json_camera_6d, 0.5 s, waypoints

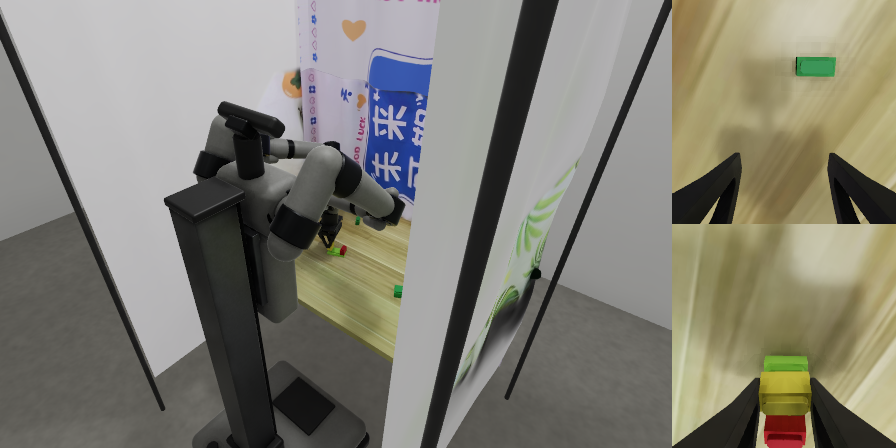R -23 67 1445, -2 84 55, 32 -51 80, 30. L 36 -93 1602, 17 83 54, -18 56 -81, 55. Camera 912, 0 -83 -56
{"right": {"position": [-0.023, 0.067, 1.445], "rotation": [-0.947, -0.192, 0.257, 0.320, -0.514, 0.796], "gripper": 0.030}, "left": {"position": [0.036, -0.093, 1.602], "rotation": [0.969, -0.046, -0.244, -0.177, 0.562, -0.808], "gripper": 0.055}}

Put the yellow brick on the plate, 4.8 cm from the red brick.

{"right": {"position": [-0.023, 0.072, 1.449], "rotation": [-0.945, -0.191, 0.266, 0.327, -0.525, 0.786], "gripper": 0.025}, "left": {"position": [0.037, -0.093, 1.602], "rotation": [0.969, -0.046, -0.244, -0.177, 0.561, -0.808], "gripper": 0.056}}
